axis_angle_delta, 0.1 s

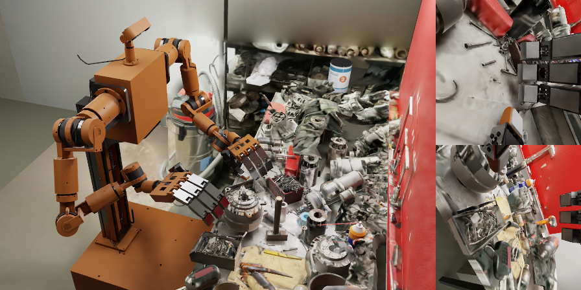R 465 -356 209, 55 25 -80, -37 93 3, 114, tips -129 -32 146, -226 -161 109, -205 -195 105, -176 -220 91. L 516 63 21, 36 4 -93, 93 -6 35, 26, tips -133 67 122, -124 96 122, -99 122 122, -76 146 111. Camera 915 -1471 1281, -28 78 -56, 94 34 0

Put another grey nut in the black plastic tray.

right position: 0.0 0.0 0.0; thumb: 0.0 0.0 0.0; index: 0.1 0.0 0.1; middle: 0.1 0.0 0.1; ring: 0.0 0.0 0.0
left position: -0.7 0.3 -0.2; rotation: 0.01 0.03 1.00 3.7; gripper: 2.6; index: -0.1 0.1 0.0; middle: 0.0 0.0 0.0; ring: 0.0 0.0 0.0
